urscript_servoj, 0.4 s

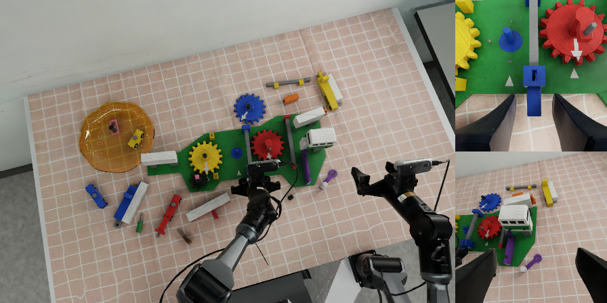R joints -17 49 -45 19 46 -16, 253 -318 258, 73 2 -69, -10 -99 -13, 90. L joints -51 117 -80 34 36 -67, 345 -38 56, 49 -10 -86, -18 -98 1, 41. Camera 167 97 1180, 25 -7 -97, -27 -96 0
servoj([-0.2922, 0.8540, -0.7892, 0.3351, 0.8040, -0.2782]) # right
rq_move(29) # right
servoj([-0.8987, 2.0459, -1.3909, 0.5859, 0.6340, -1.1668]) # left
rq_move(152) # left

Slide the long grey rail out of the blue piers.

rq_move(30) # right
servoj([-0.8983, 2.0625, -1.3917, 0.6021, 0.6314, -1.1796]) # left
rq_move(149) # left
